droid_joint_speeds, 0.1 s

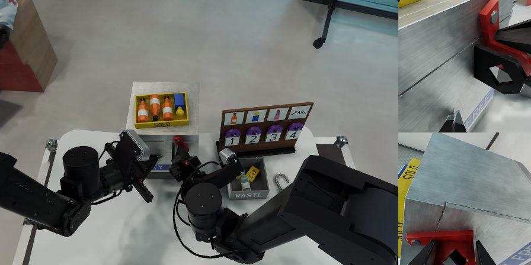R joints 56 114 39 66 43 77, 344 4 171, 96 22 -16, -8 -34 -94, 33. L joints -23 108 30 59 29 13, 357 67 133, 57 -76 -31, -80 -60 0, 0. Camera -28 -5 780, 57 -3 -82, -4 -100 1

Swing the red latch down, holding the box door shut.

[0.02, 0.29, 0.04, 0.51, 0.01, 0.51, 0.69, 0.00, 0.00, 0.00, 0.00, 0.00, 0.00, 1.00]
